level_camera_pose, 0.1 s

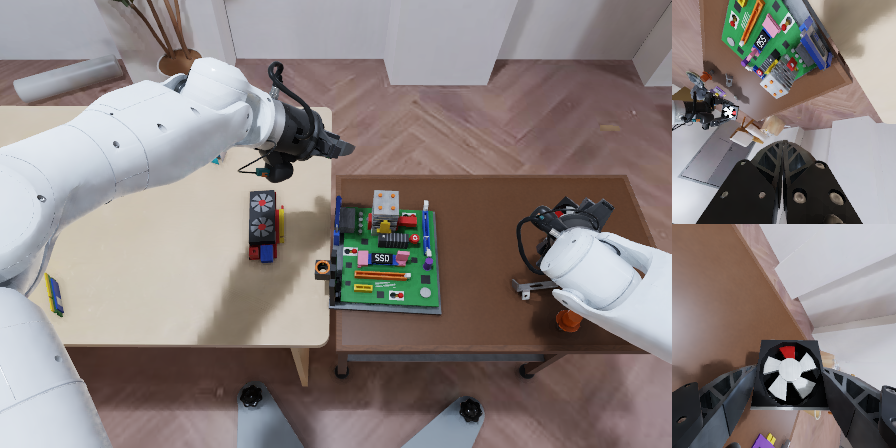R 427 701 421, 33 65 69, 54 -73 42, 64. L 17 579 500, 70 65 28, -60 34 72, 0. Camera 814, 0 86 51, 100 0 0
R607675355533565569554427542064 L504645375570565528440534572000

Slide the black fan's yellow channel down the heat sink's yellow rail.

R600672355533565569544425549023
